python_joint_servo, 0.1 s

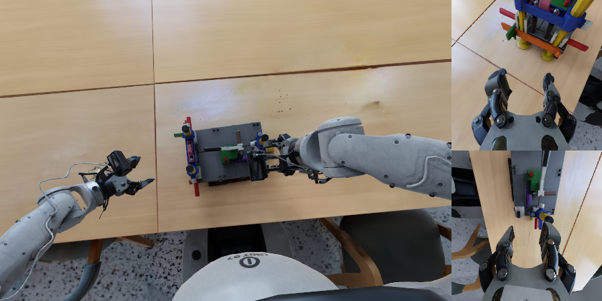R joints 55 -48 -48 -124 -2 -22 39, 343 -108 266, 13 34 -93, 99 6 16, 54. L joints 8 -4 25 -104 38 -27 12, 355 289 142, 42 -70 -58, -85 -53 2, 69. Camera 238 32 909, 20 -2 -98, -9 -100 0
right.servo_j([0.951, -0.834, -0.832, -2.161, -0.027, -0.383, 0.688])
right.gripper.move(0.054)
left.servo_j([0.148, -0.064, 0.431, -1.821, 0.656, -0.479, 0.203])
left.gripper.move(0.069)

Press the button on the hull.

right.servo_j([1.002, -0.717, -0.887, -2.162, -0.080, -0.481, 0.708])
right.gripper.move(0.070)
left.gripper.move(0.070)
